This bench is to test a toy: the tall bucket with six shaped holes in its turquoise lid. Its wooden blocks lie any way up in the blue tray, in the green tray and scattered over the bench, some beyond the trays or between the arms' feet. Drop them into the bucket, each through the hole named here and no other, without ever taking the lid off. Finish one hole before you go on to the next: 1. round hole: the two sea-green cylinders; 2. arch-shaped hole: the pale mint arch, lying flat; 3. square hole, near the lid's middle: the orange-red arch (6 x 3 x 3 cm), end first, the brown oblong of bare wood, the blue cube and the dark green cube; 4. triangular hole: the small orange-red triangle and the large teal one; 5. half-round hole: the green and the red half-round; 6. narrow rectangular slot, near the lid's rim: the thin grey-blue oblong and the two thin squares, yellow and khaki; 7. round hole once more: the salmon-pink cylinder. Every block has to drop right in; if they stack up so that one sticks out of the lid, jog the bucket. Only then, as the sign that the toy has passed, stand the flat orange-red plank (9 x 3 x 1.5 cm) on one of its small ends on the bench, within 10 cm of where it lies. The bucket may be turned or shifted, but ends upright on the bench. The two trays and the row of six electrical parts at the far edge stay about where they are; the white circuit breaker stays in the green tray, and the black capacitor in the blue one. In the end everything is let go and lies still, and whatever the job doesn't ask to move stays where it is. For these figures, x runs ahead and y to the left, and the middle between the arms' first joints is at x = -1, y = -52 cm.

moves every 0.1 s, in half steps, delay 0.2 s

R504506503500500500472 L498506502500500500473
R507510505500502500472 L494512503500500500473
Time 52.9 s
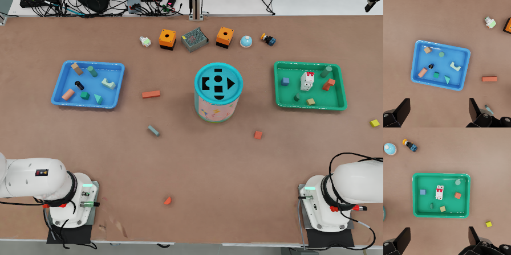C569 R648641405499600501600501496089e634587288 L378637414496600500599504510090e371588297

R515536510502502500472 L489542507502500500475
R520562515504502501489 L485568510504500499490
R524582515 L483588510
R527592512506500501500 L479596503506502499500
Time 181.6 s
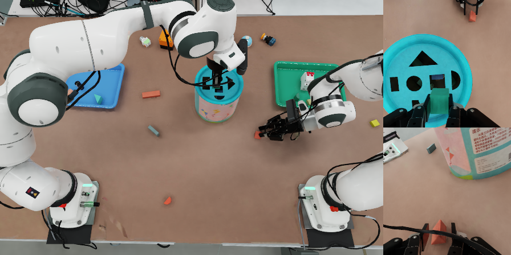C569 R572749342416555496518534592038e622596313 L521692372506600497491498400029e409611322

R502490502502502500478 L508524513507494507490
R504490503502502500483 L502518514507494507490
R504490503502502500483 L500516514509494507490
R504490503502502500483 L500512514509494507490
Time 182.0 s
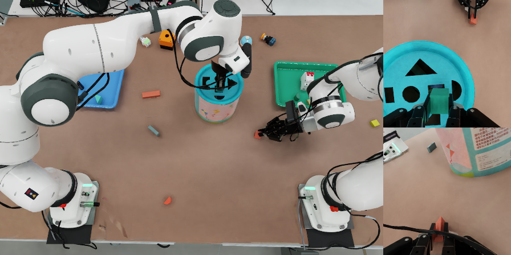C569 R572750341416554496518535592017e621597314 L524697372505600496491497400029e412615324

R502490502 L500510514509496505490
R502490500 L500510512509496505490
R502490500 L500510514509496505490
R500486498 L500512514509496505490
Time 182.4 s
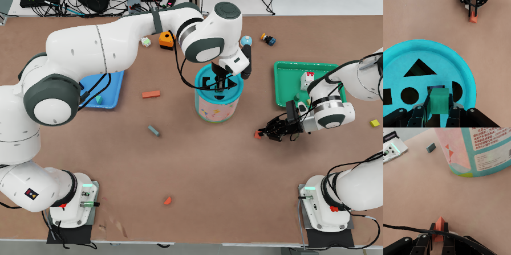C569 R573749341416554496518535592017e622597314 L524699372504600496491496400029e413616324

R501484496 L502514512509496505490
R501476492 L502514512510496503490
R503470490 L502514512510496503490
R503462490 L502510512510494503490
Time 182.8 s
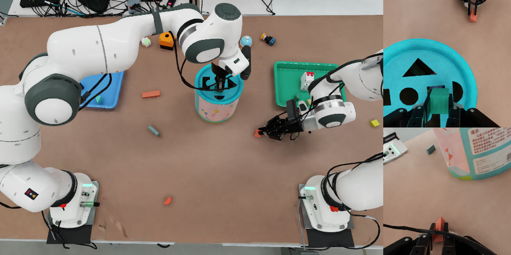C569 R572748342416554497518533592017e622596313 L524700372504600496491496400029e413616325

R505458491 L498508512509494505490
R506460489494498497490 L498506512509496505490
R508464485494496497490 L498504512511496506490
R508470483494496497490 L498504512511496506490
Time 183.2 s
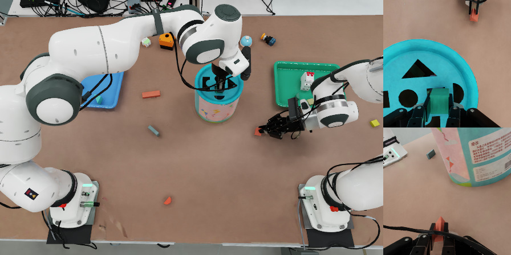C569 R572743343415553500520532593017e624593308 L524701372504600496492496400029e413617325

R508476483494496497490 L501502508508496503490
R510478483495496495490 L501502504
R510480483495494495490 L499502504
R510480485495494495490 L499502504
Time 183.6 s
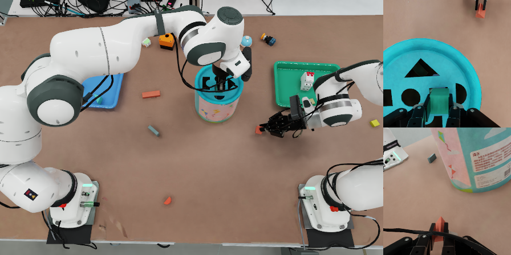C569 R571739343415553500520532593017e626591302 L524701373502600499493500400029e414617324

R508486485494496497490
R510492487494496497490
R510498485494496497490
R510500485493496495490
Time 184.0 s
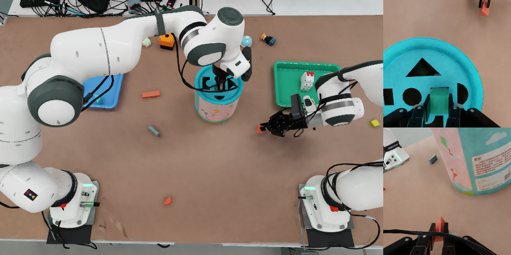C569 R571736343415553500520532593017e627590298 L524701374502600500494500400029e414617324

R510502487493496495490
R510500487495494495490
R507498491496496497490
R505498495
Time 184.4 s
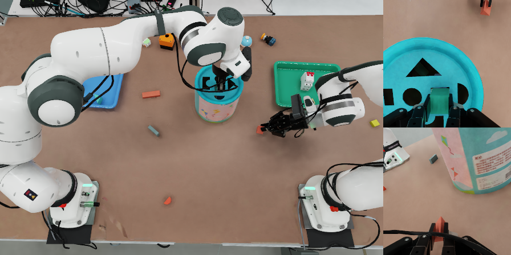C569 R572736342415553499519533592017e628589298 L524701374502600500494500400029e414617324

hold
hold
hold
hold
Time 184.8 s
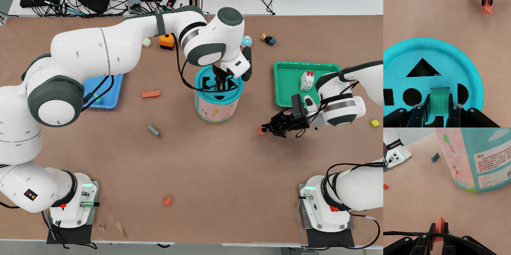C569 R573736341416554497519534592017e628589297 L524701374502600500494500400029e414617324

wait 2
L498498500
L496498501
L495498503
L493498505
L493498505
L493498505
L493498505
L493498505
L494498503
L496498501
hold
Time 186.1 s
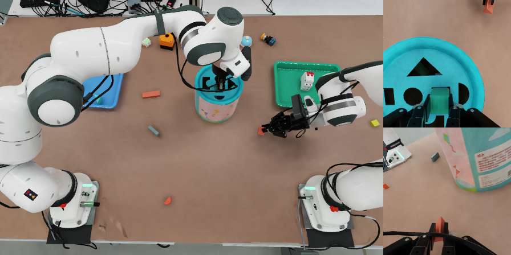C569 R573736341416554497519534592017e628589297 L524701375502600500494500400029e414617324

hold
hold
hold
hold
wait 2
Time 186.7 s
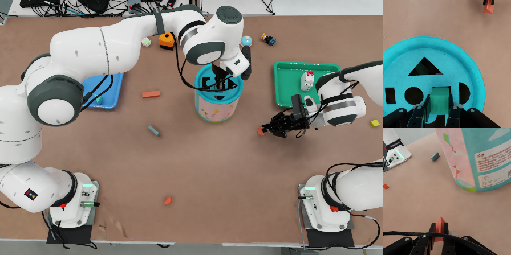C569 R573736341416554497519534592017e628589297 L524701375502600500494500400029e414617325

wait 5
L498502498
L498504500
L498506500
L500506500
L500508500
L500508502
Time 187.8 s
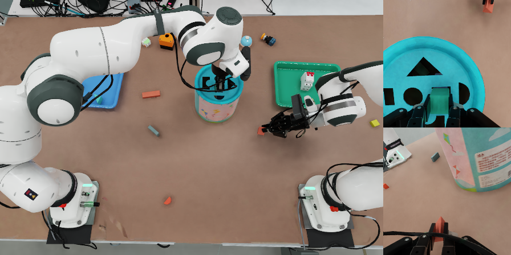C569 R573736341416554497518534592017e628589297 L524702375502600500493500400029e414617325

L500508502
L500508502
L499510504
L501510504
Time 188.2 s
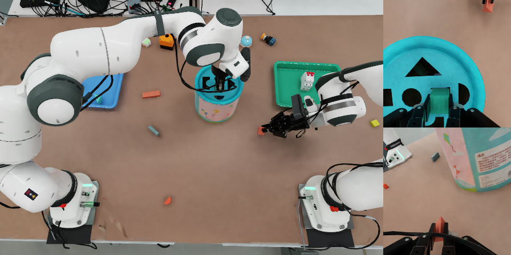C569 R573736341416554497518534592017e628589297 L524703374502600500493500400029e414617325

L501508504
L501506504
L501506504
L501506504
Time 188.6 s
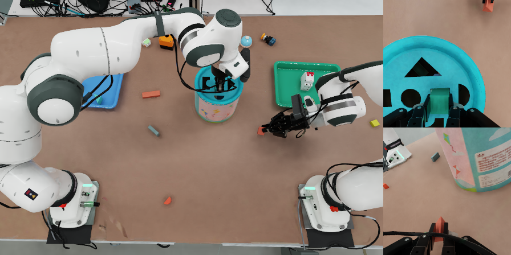C569 R573736341416554497518534592017e628589297 L524704374503600500493500400029e414617325

L501506504
L501506504
L501506504
L501504504
L502504502
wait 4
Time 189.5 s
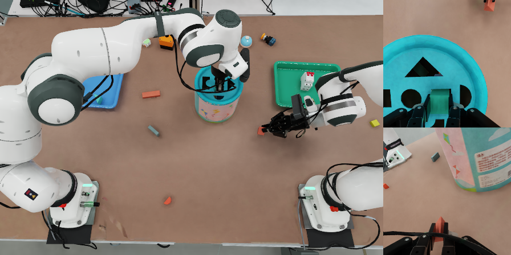C569 R573736341416554497518534592017e628589297 L524704375502600500493500400029e414617325

hold
L502500500
L502502500
L502502500502500500514
L502500500500500500509
L502500500500498500509
hold
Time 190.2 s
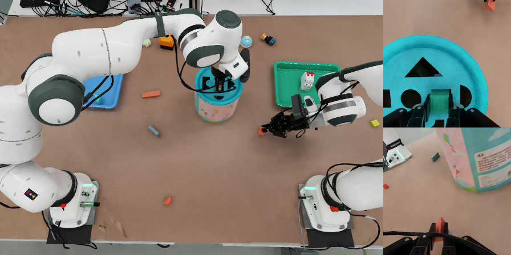C569 R573736341416554497518534592017e628589297 L524705375502600500493500400033e414617325

hold
hold
hold
hold
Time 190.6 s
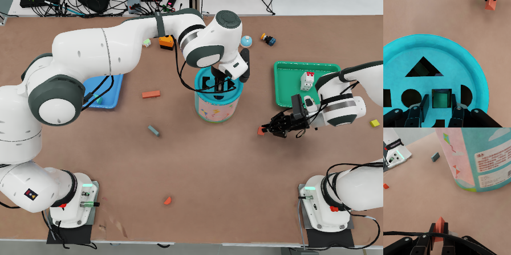C569 R573736341416554497518534592017e628589297 L523705375502600500493500400038e414618325

hold
hold
hold
hold
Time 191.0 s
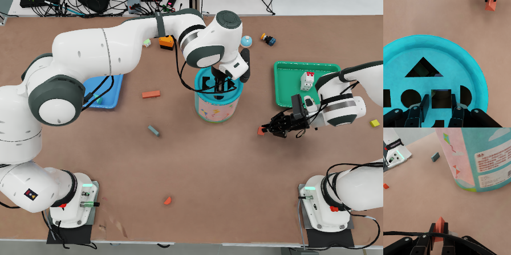C569 R573736341416554497518534592017e628589297 L524705375502600500494500400038e414618325

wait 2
R500488502498500498490
R498476502
R493448507489502488490 L500490500
R491420509483502479490 L500482500
R489414509485502478490 L498480500
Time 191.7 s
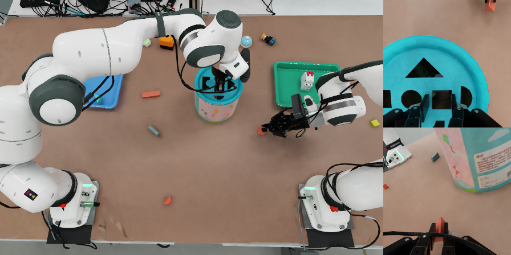C569 R573735342416554497519535592017e629589295 L524705375502600500494500400038e414618325

R480398515484504472490 L496466497
R477394517481506465490 L497450495
R475398521477508459490 L472440496500498502500
R472400528476510454490 L450434497500492500500
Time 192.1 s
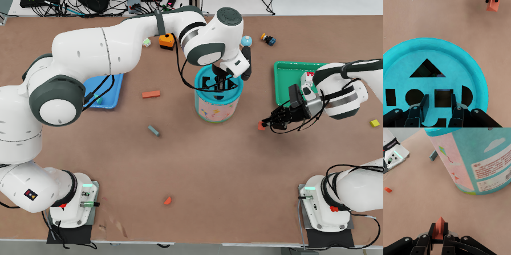C569 R571726344423562490523542588017e632587283 L524702376503600501494501400038e414617325

R469412534476510454490 L422448497500486500500
R469422538476512454490 L398462494498480500500
R469432538476512454490 L381482488496476501522
R468436540474512454490 L375494485498472500522
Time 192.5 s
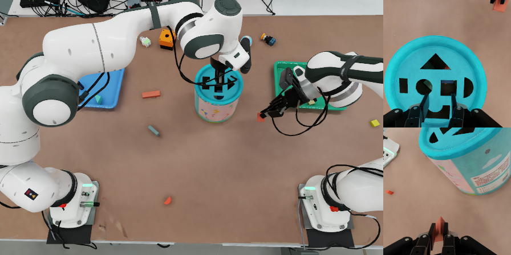C569 R566711348437576483536547581017e634586270 L521694378503600502499502400038e411614323

R470442542474512452490 L375504483498470500520
R469450550472512452490 L375508481498468498507
R466458556472512452490 L377510481500468498500
R461462561472514452490 L377512483500466498500
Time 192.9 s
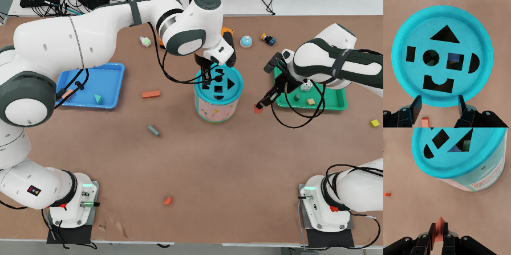C569 R561700353455586477551546573017e632586271 L507693380502600502512502401060e402605320

R459466565475514450490 L377512485500464498500
R455466566475514448490 L377514487500462498500
R450466570477514448490 L376514489502460498500
R448466574479514449490 L376516491502460498500
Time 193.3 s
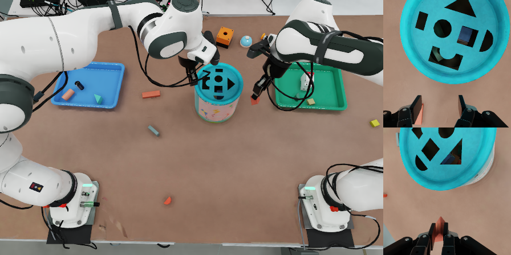C569 R555693359474592469566540564017e626587282 L493695380502600502527501404060e394598314

R443470577479514449490 L376516489503458496500
R437472580481512449490 L378516489503458496500
R430484585483512447490 L378516489505456497500
R423494588485512447490 L378516491505454497500
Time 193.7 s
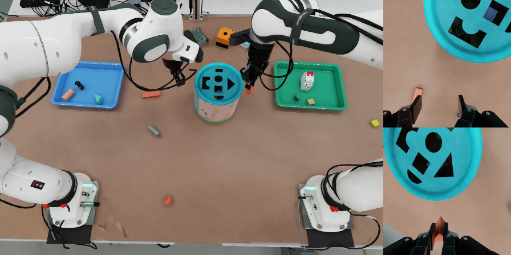C569 R549687367495592460578528555017e617592299 L479697381502600503545502411060e389593307

R428514585488512454490 L380518490505454497500
R435530578490512458490 L380518490505454497500
R451540564492510467490 L380518492505452497500
R466542554496508473490 L380518492503452496500
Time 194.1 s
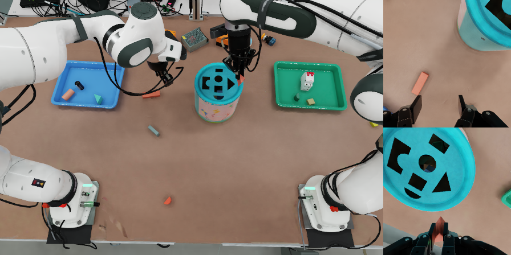C569 R540686376515587453586512550017e605605319 L465700382501600504562503422060e385590300

R478538541499506478490 L382520492503452494500
R486528530500506482490 L382520492505452495500
R491520521502506486490 L384522490505450495500
R494514517503504492490 L385522488505450497500
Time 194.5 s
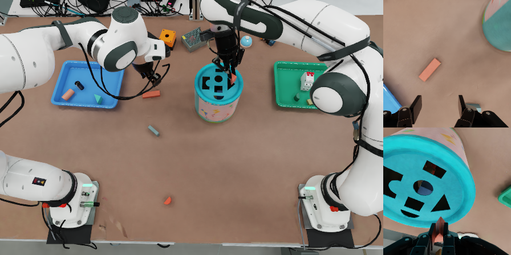C569 R535694381525582449588503547017e594622330 L450704383500600505578503437060e382588294

R498510514505504495490 L387522489505450497500
R502508512505502495490 L387522489505450495500
R503506510505502495490 L386522491507450495500
R501508510505502497490 L386522491507450495500
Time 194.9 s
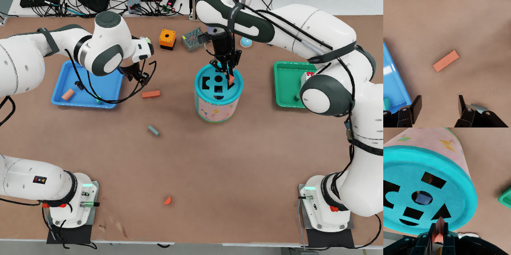C569 R534697382526581448588501547017e591627333 L436708384499600506590503457060e379587290

R499510510505502497490 L387524489507448495500
R499512510505502497490 L389524487505448495500
R499514510505502497490 L391526487505450495500
R499516510505502497490 L391526487505450497500
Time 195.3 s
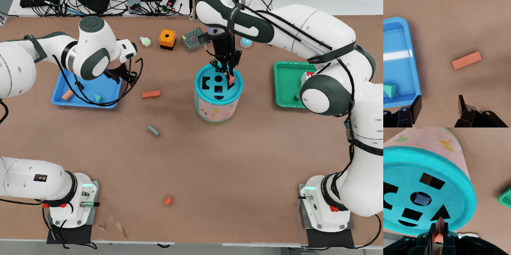C569 R535697382527581448589501547017e591627333 L424712385498600507597503476060e378587288

R499516510505502497490 L393528487506450497500
R499516510505502497490 L393528487506452497500
R501512510506502497490 L390530489506452497500
R501508510506502497490 L390532489506454499500
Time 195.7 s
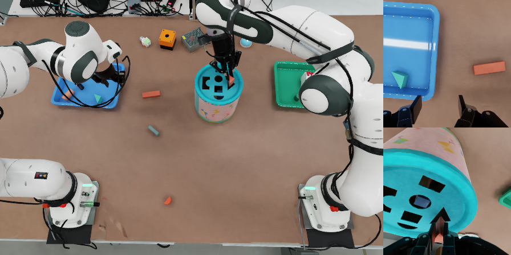C569 R534699383527581447589501546017e591628333 L411717386498600507600502500060e376586288

R501506508506502497490 L392536489506456499500
R501504506505502497490 L399538488506458501500
R503504506505502497490 L421532489504470501500
R501502504 L433534489504474501500
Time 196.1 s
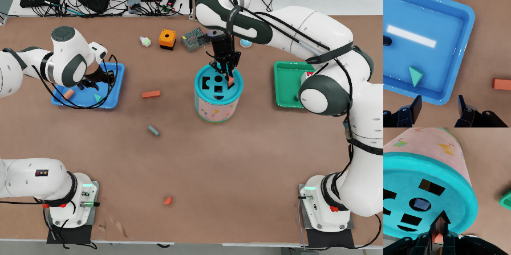C569 R534700383527581448589501546017e591628333 L396722387497600508597500524060e375586289

L443534492504478501500
L446534493504480501500
L451534491502484500500
L455530490502486500500
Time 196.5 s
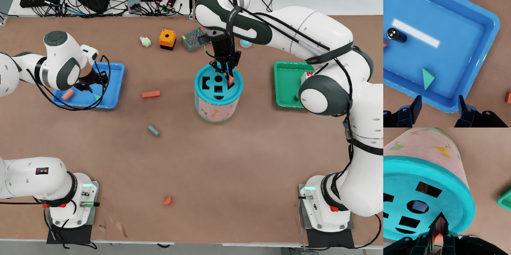C569 R535700384527582449589499546017e591628333 L388726387496600509593500536060e374587291

L459528488502488502500
L463524489502490502500
L469524488502492500500
L471524488502494500500
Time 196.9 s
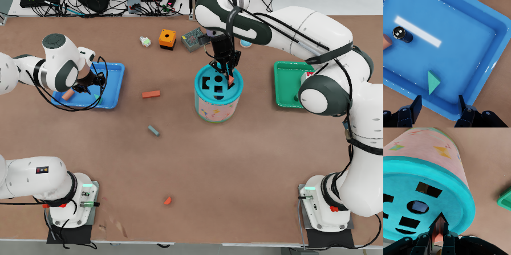C569 R535700384528582449589498546017e591628333 L385729388496600509591500541060e373587294

L471524488502494500500
L474522486502494500500
L476516487
L476512487
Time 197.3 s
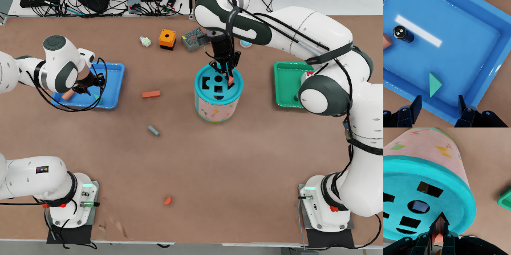C569 R534700384528582449589498546017e591628333 L383732388496600509591500542060e372588296

L476508487
L478506487
L478504487
L480504487
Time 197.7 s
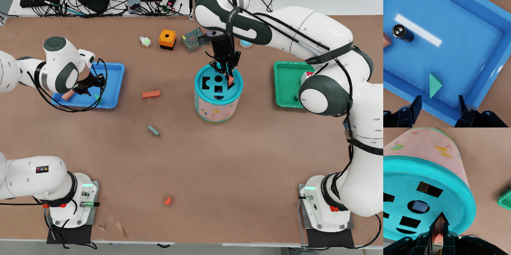C569 R534700384527582449589499546017e591628333 L383733388496600509590500543060e372588297

L485502488
L493498493
L497494495
L500492498
